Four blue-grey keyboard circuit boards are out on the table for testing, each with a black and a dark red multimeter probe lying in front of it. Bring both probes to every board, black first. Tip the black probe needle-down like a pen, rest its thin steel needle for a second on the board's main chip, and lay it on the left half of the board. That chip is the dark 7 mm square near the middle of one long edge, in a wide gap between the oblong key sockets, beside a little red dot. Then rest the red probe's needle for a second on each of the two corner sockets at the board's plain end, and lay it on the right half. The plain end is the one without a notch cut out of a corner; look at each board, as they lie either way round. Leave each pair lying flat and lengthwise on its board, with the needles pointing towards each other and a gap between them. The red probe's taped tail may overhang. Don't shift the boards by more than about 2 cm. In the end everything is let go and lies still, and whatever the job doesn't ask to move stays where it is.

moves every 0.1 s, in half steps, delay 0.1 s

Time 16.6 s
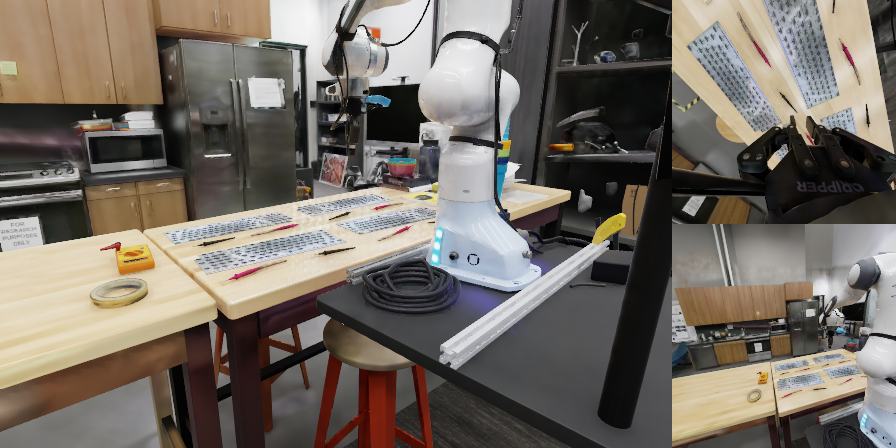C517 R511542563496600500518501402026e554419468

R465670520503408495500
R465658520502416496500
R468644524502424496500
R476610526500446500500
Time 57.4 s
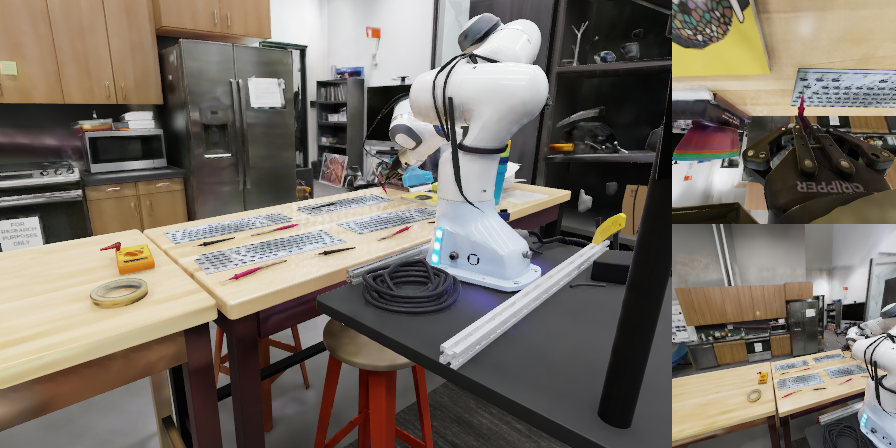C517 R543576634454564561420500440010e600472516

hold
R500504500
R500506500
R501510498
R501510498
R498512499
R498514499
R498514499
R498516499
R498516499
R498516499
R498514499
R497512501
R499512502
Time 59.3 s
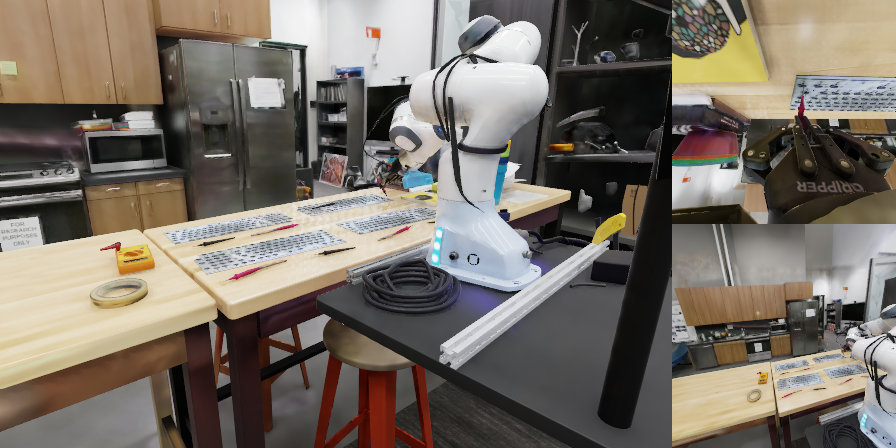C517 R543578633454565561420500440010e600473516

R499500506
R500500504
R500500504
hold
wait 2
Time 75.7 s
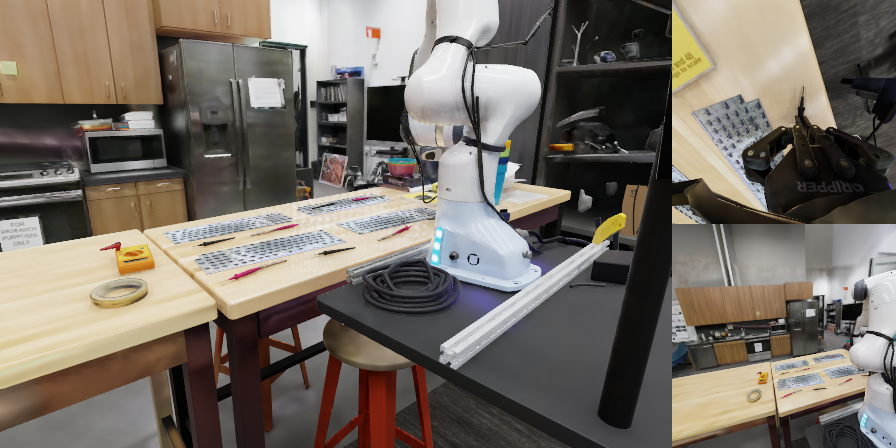C517 R586585549499600500524501403010e564427490

R380438515486496549490
R354442522484494562490
R346446529483492568490
R347450532482490570490
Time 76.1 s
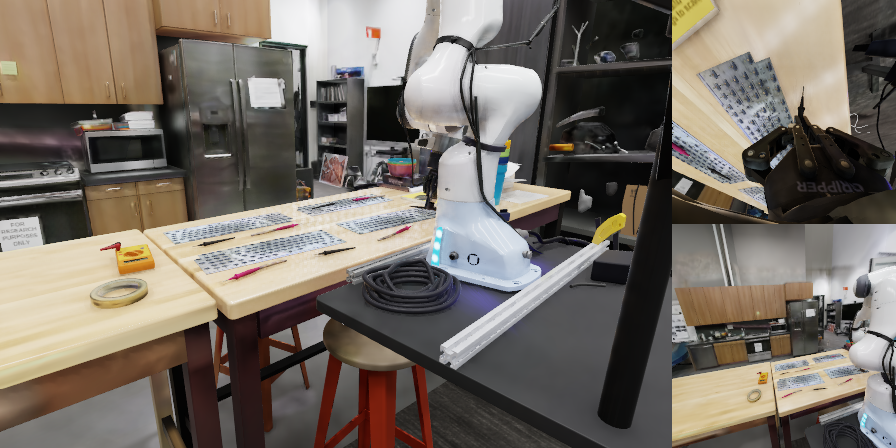C517 R569578551476597493525500403010e565425486

R349454533481490569490
R350464533479490568490
R350472533476490569490
R362484533477490562490
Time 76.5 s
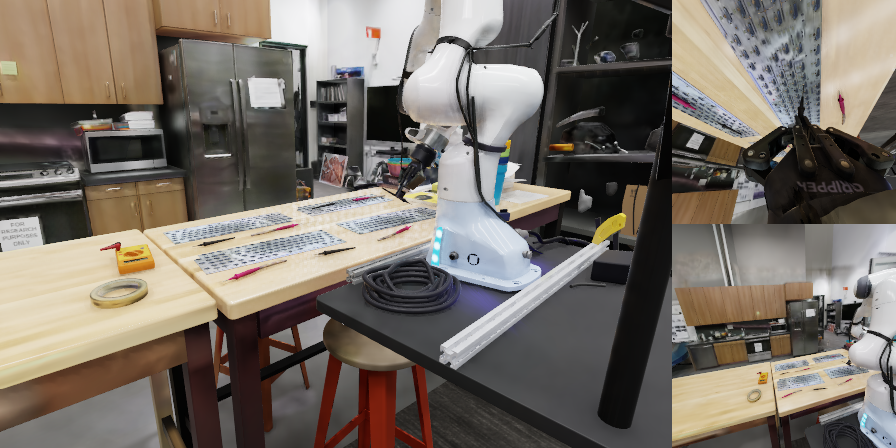C517 R545570555445582484529501404010e566427489

R376494531480490557490
R414516523484492541490
R447530516487494529490
R476538508492496516490e521548551
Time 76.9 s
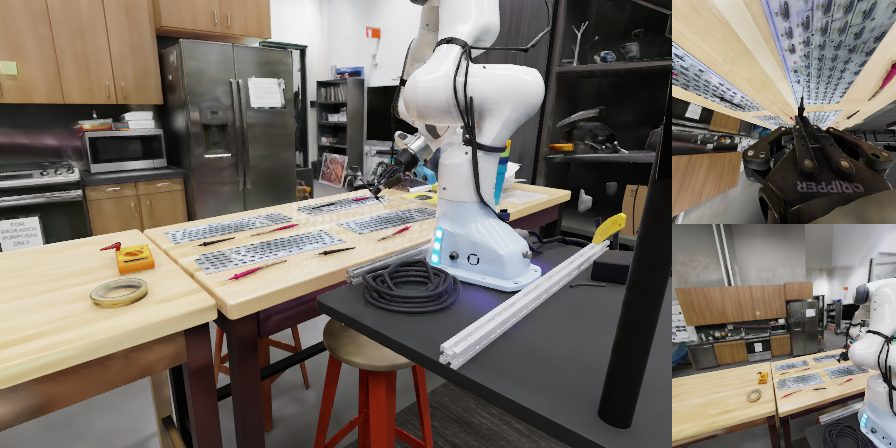C517 R527569559427564476532501405010e567434499

R490538502495498511490e523538539
R497524501496498507490
R502516501
R502508501
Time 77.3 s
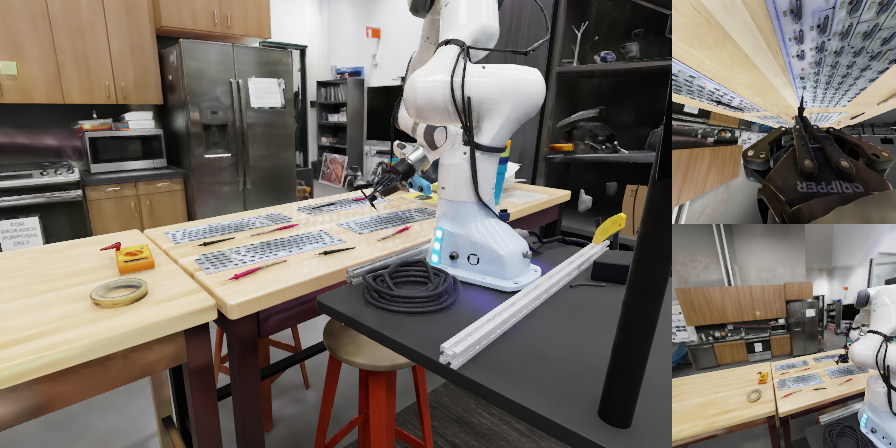C517 R525574559423559475532501405010e569440505

hold
R497502496
R498502495
R500502496
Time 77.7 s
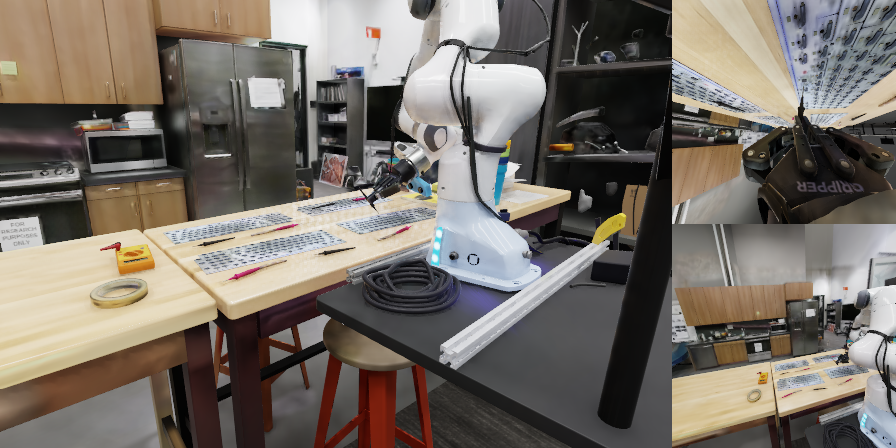C517 R525575560423559475532501405010e569440506

R503502495
R503502495
R503500495
R502500496
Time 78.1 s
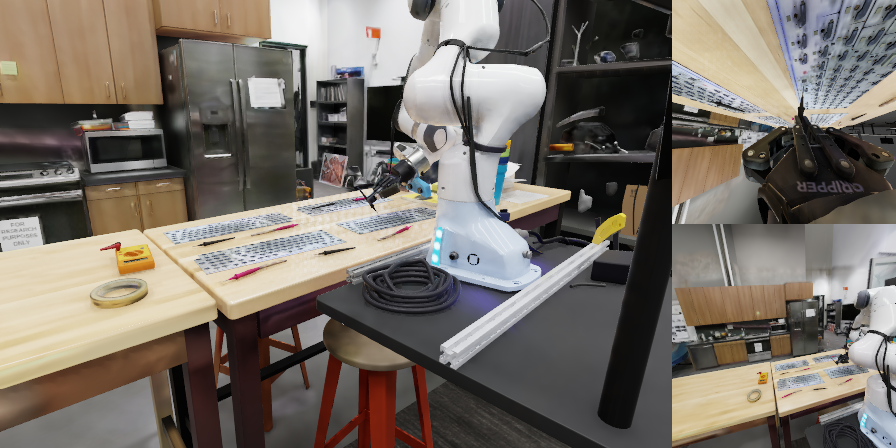C517 R525575560423559475532501405010e569441506

R502498496
hold
hold
hold
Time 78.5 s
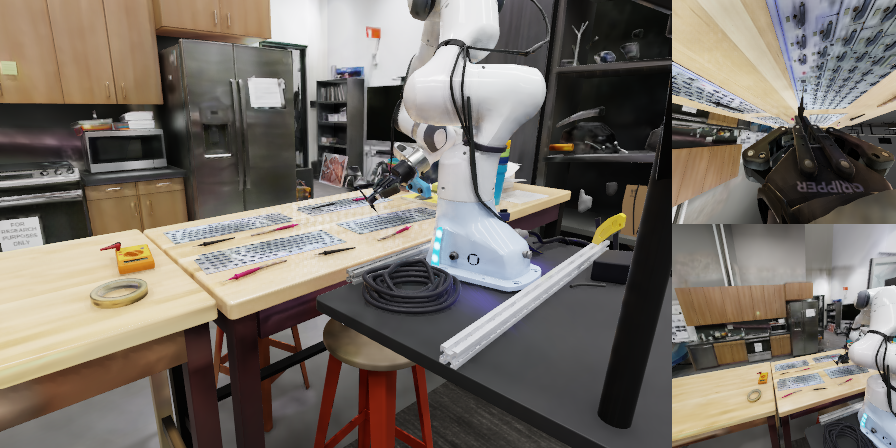C517 R525575560424559474533501406010e569441506

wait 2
R502500501
R502504501
R504506502
R503508504
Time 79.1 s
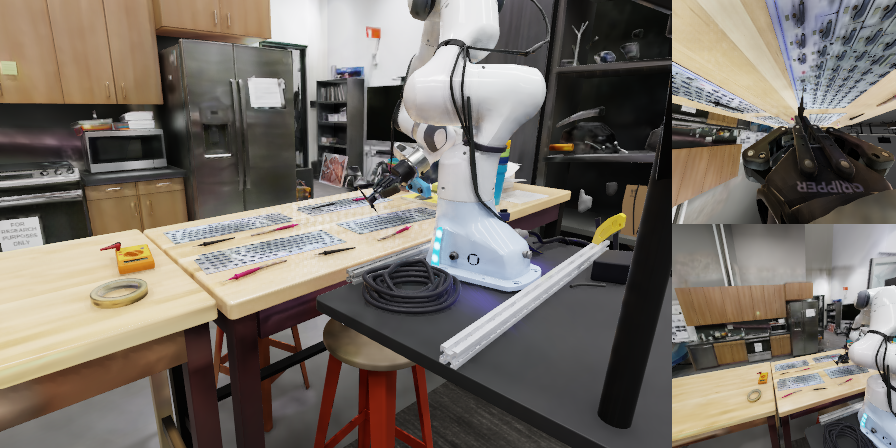C517 R525575559424559473533501406010e569441506

R501508503
R501508503
R501508503e516506504
R502508501e519506503
R501506503
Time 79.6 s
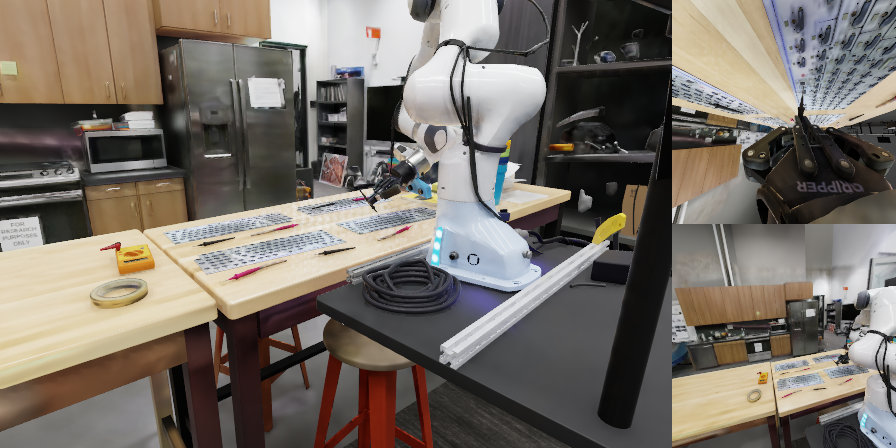C517 R525576559424559473534500406010e570441506

R500508504
R499508506
R497508505
R497508505
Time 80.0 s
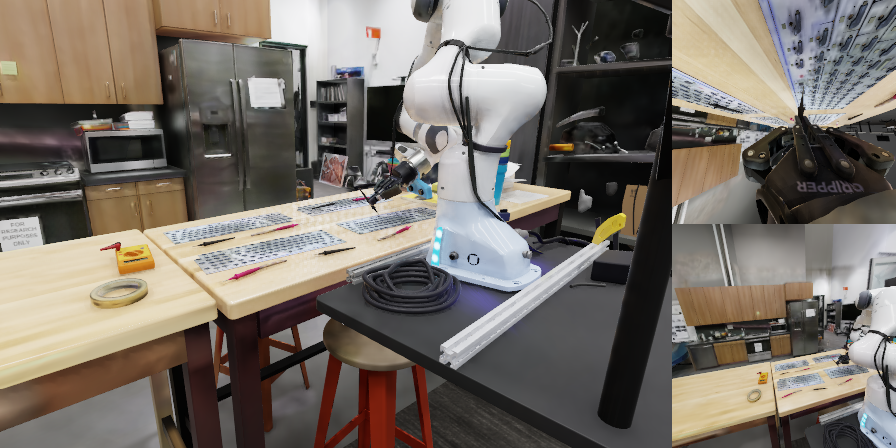C517 R526576559423558472534500406010e571442507

R497506505
R498506504
R499504502
hold
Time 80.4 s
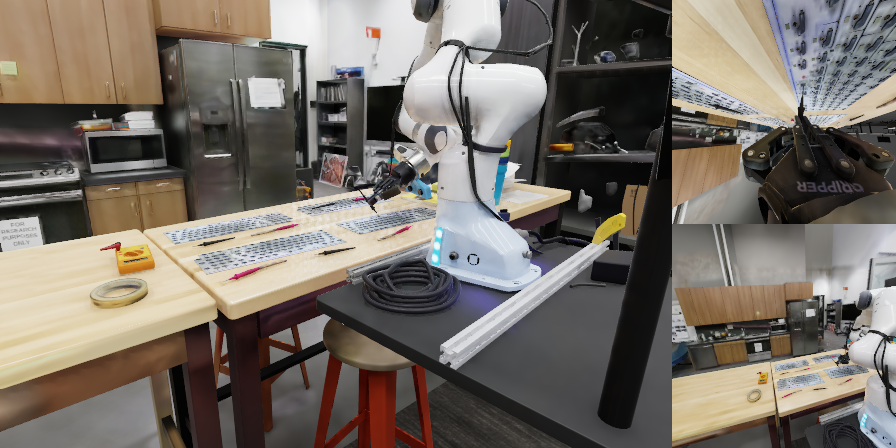C517 R525577560423558473533500406010e572442507

hold
hold
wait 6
Re516502499
Re519502498
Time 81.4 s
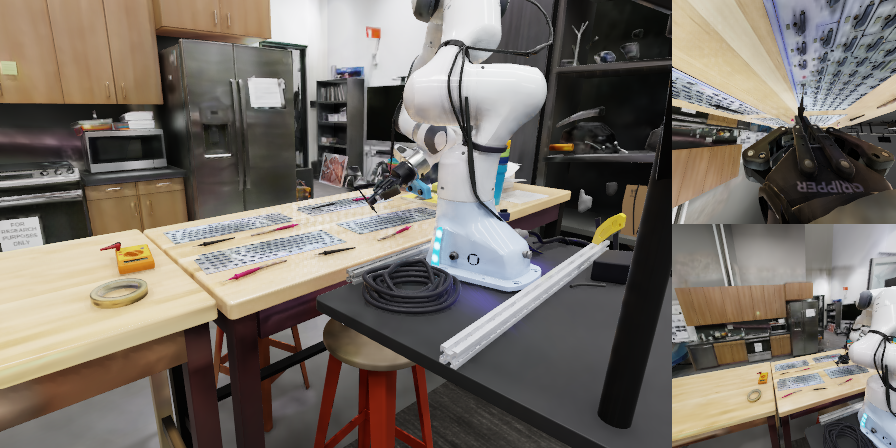C517 R525577560423559473533500406010e572442507

hold
hold
R502496501
R500490500
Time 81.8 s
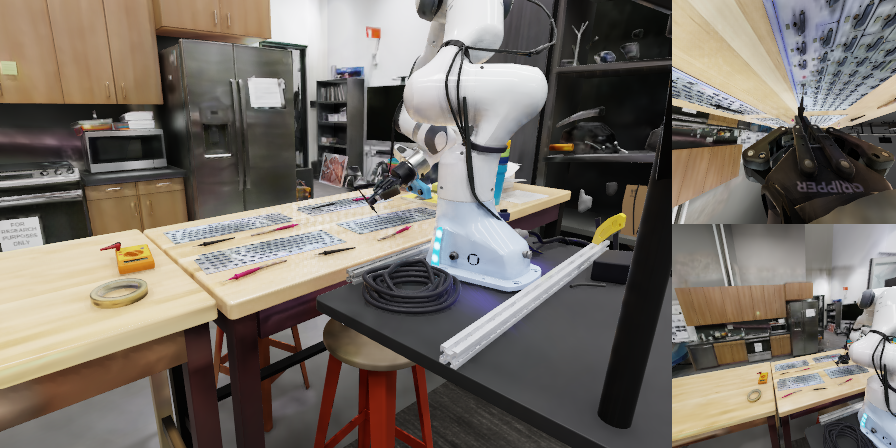C517 R525577560423559474533500406010e574442506

R500470500
R501450498
R504444493503496490490
R503442486506494480490
R503458468512488463490
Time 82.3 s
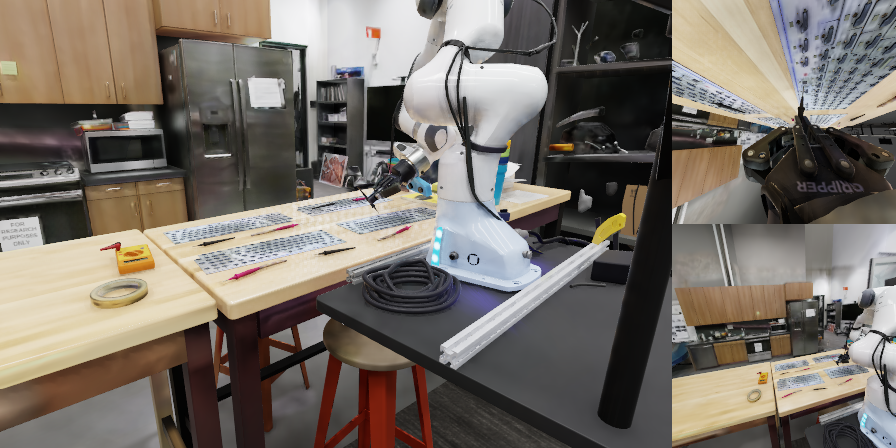C517 R526575561425560474533501406010e573440505

R501478454517484448490
R499492441523480438490
R497500436527478435490
R501502433531478435490
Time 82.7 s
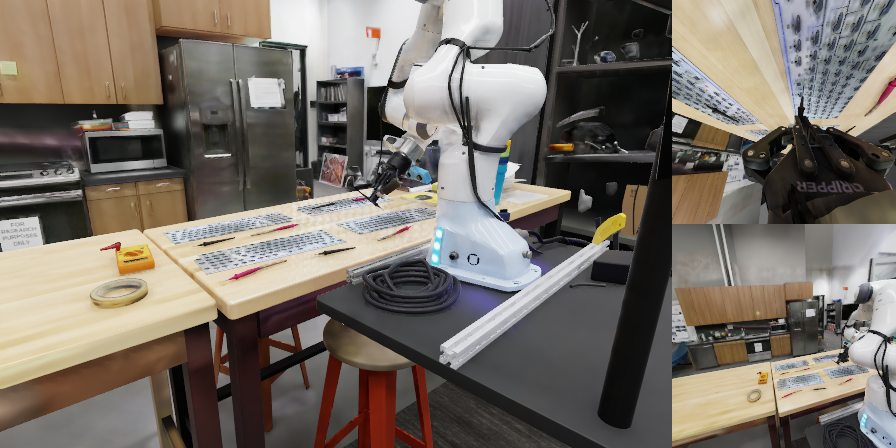C517 R527575558444579476540500409010e567433498

R507506434533480436490
R513508435535480437490
R517510437534482439490
R517506446527486451490
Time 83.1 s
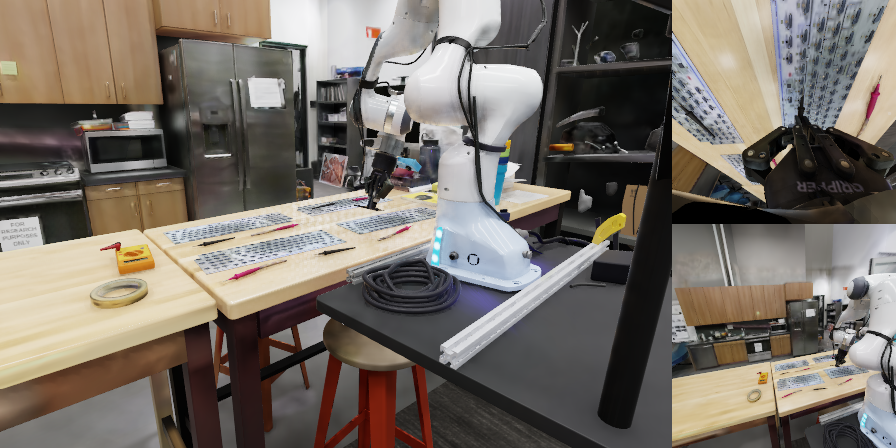C517 R527580552477596487551501414010e557428490

R515500454524490463490
R515494470514496478490
R517490480507500486490
R517496489504502493490
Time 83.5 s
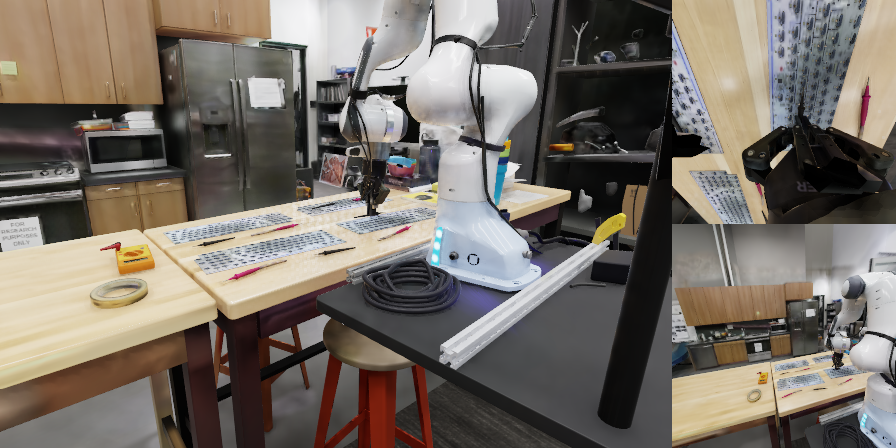C517 R527583546496600497557500418010e551426486

R515504492
R513514493
R511524492
R508522493
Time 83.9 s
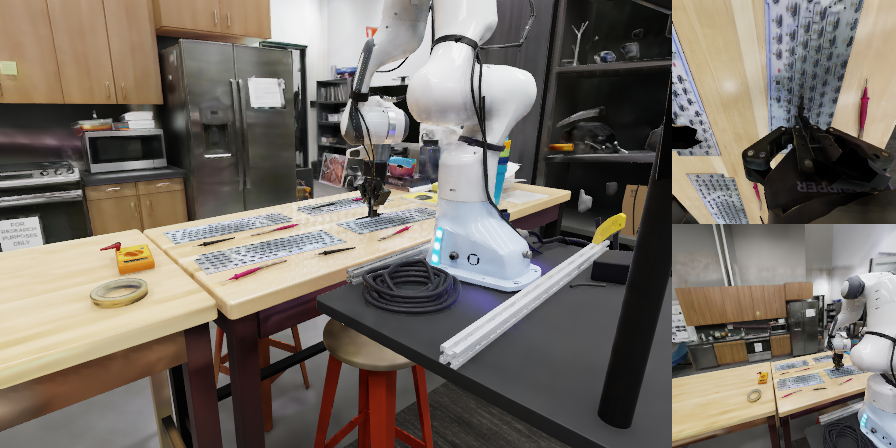C517 R528584546497600499557501418010e551427486

R508518493
R507510495
R506502496
R505498498
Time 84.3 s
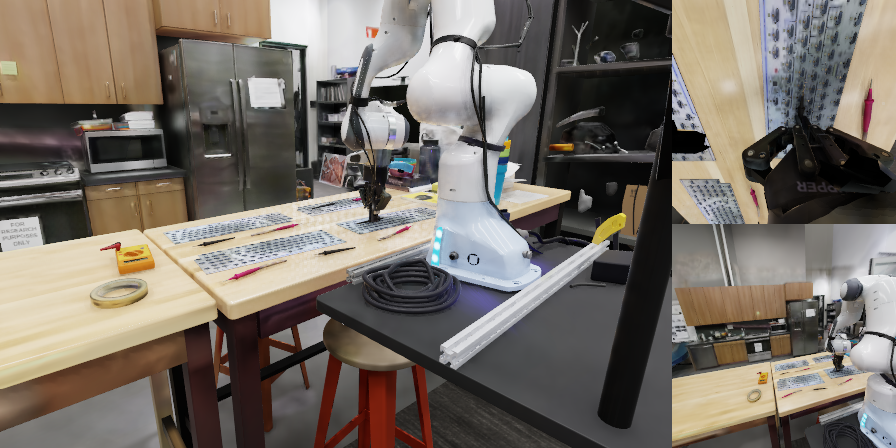C517 R528587545497600499557501418010e550428488

R505496498
R505496498
R505496498
R505496498
R504496497
R501496498
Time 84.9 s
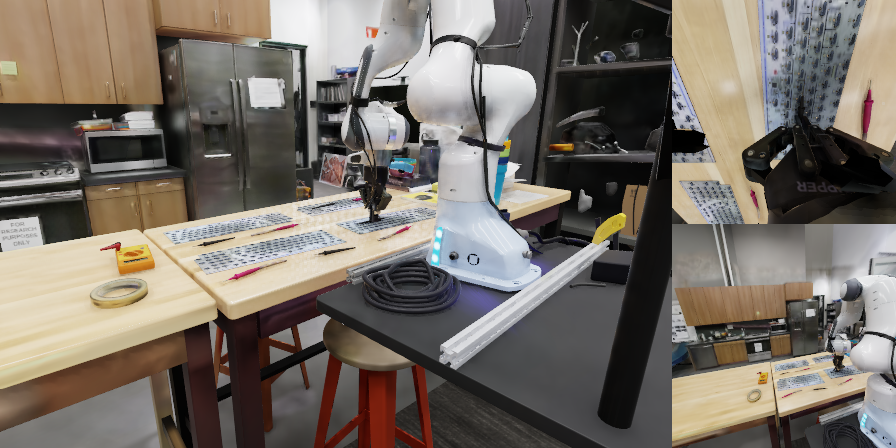C517 R529587546498600499557501418010e550428488

R501496498
R499496497
R501496498
R500496500
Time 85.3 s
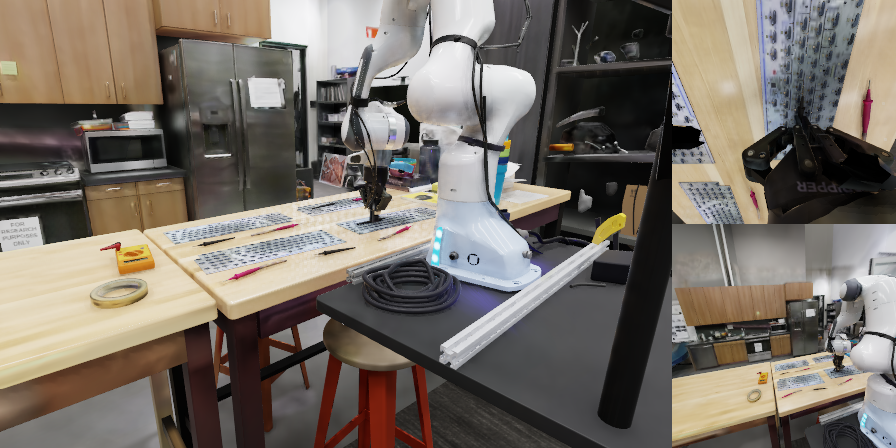C517 R529587545498600499557500418010e550428488

R500496500
hold
hold
hold
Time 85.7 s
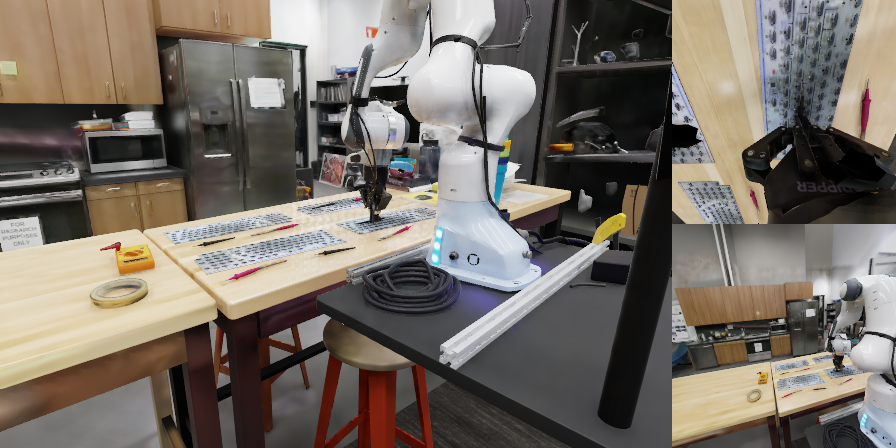C517 R529587545498600499557500418010e550428488

R500500500500500500516
R500502500500500500516
R501502498500500500515
R500502500500500500514
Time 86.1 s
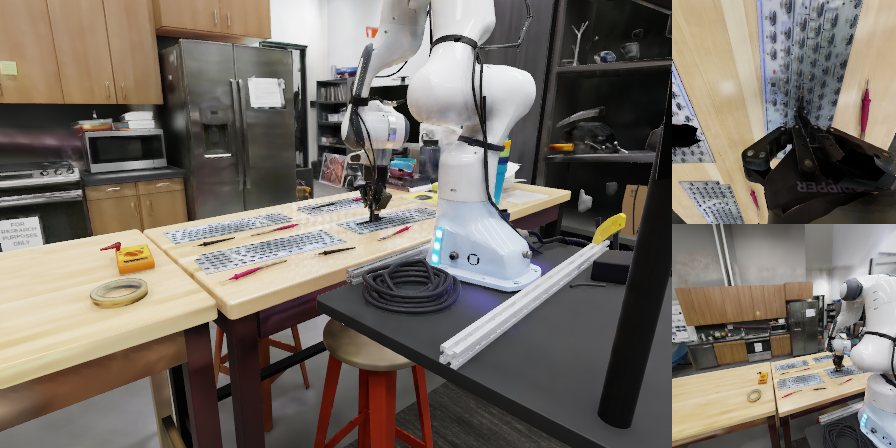C517 R529587545498600499557500418016e550428488

R500502500500500500505
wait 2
R500496500
R500490500
R501470498
R501448498
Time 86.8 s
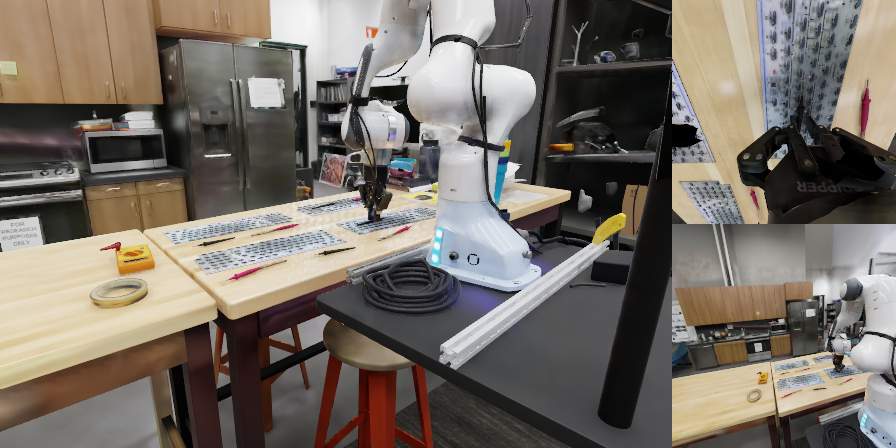C517 R529586545498600498557500418026e550427487

R515438483500494500500
R529434465500488500500
R561452425503476499500
R587468392503464499500
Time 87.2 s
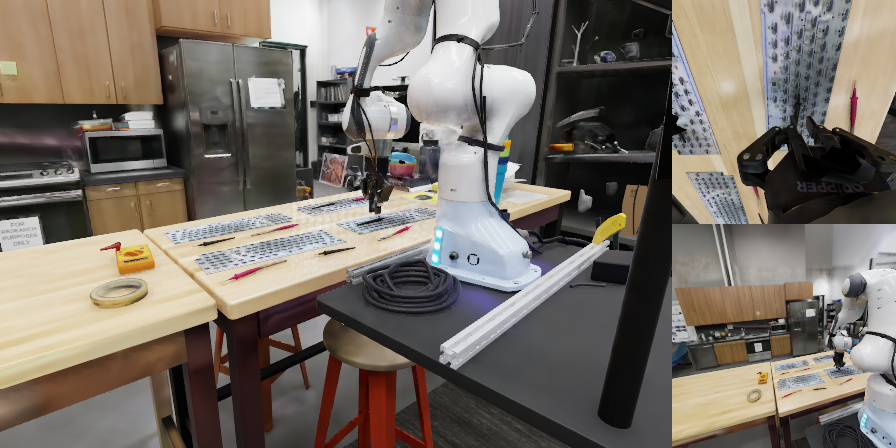C517 R530580544499600498558499419026e552424481

R600486378504458497500
R601492381507458499500
R576504413507468499500
R550514442508476502500
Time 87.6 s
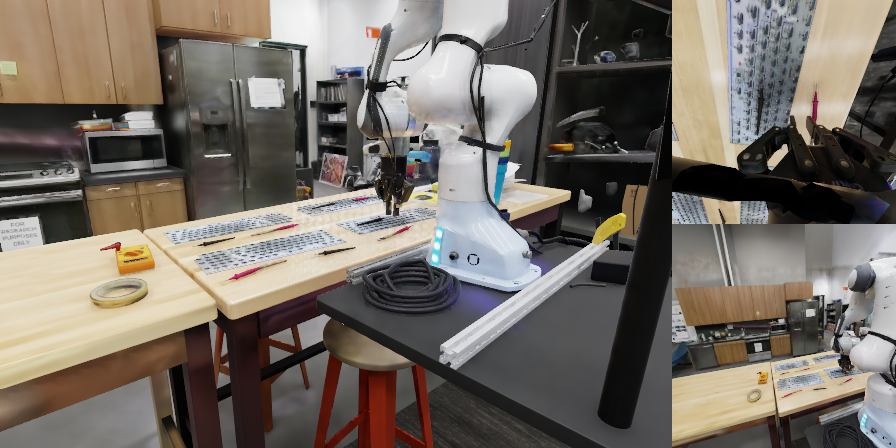C517 R542578529501600497571497430026e557419472

R527520473506484501500
R514528489505490503500
R510526498505494503500
R510524503504496502500
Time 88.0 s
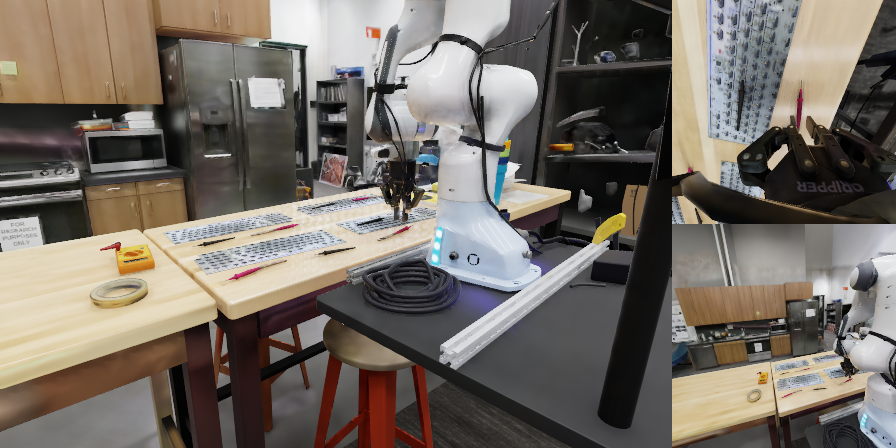C517 R546580523501600498576498435026e558419470

R508518502
R505514503
R505508507
R505508507
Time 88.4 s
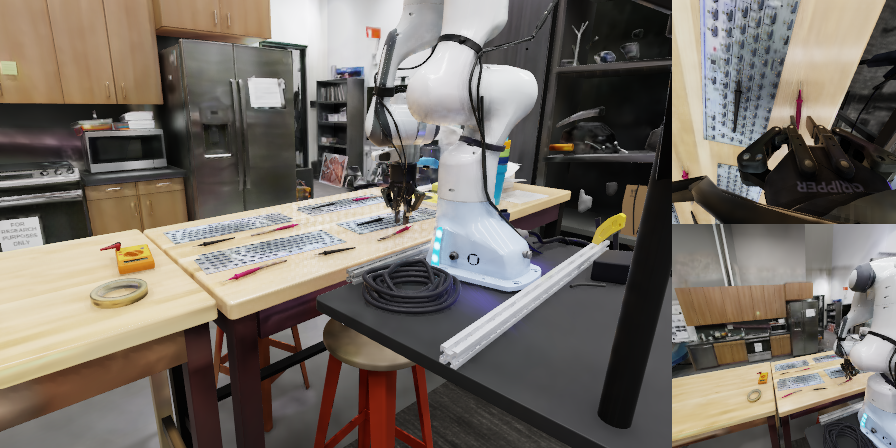C517 R547582523501600498576498435026e557419473

R505506507
R504506505
R504506502
hold
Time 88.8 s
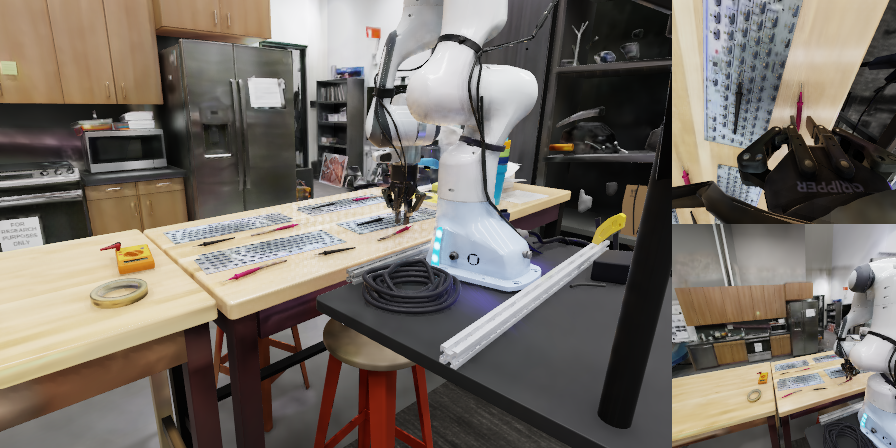C517 R547583524500600500576500436026e557420474

hold
hold
hold
hold
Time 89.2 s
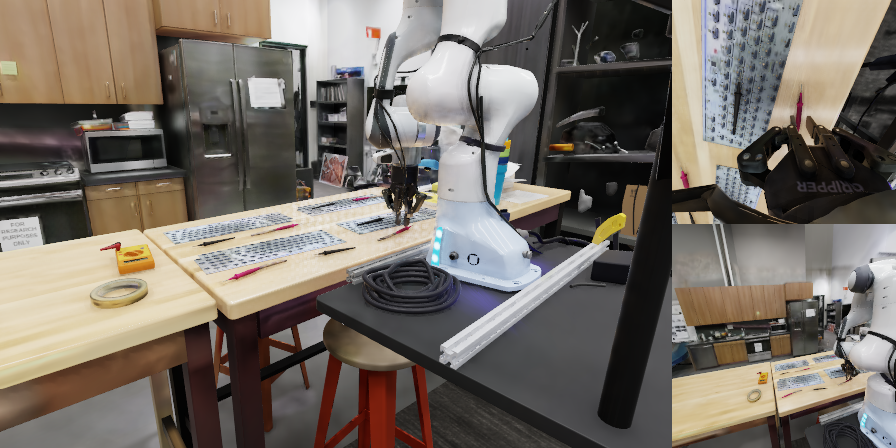C517 R547583524500600500577500436026e557420475

R500504500
R502510501
R503516499
R505524498
R503526499
R503524499
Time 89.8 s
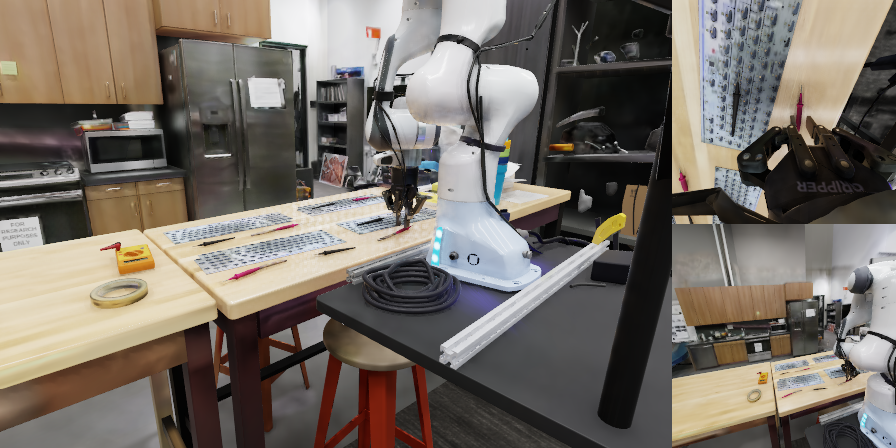C517 R548585523500600500577500436026e557421477

R501520503
R500516504
R499510506
R499508506
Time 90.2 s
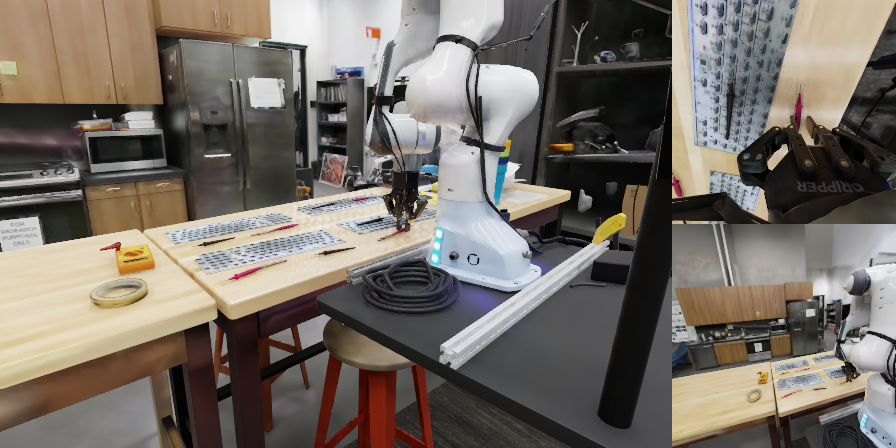C517 R548587523500600500577500436026e556422480

R497504505
R497504505
R497502505
R499502506
R499502506
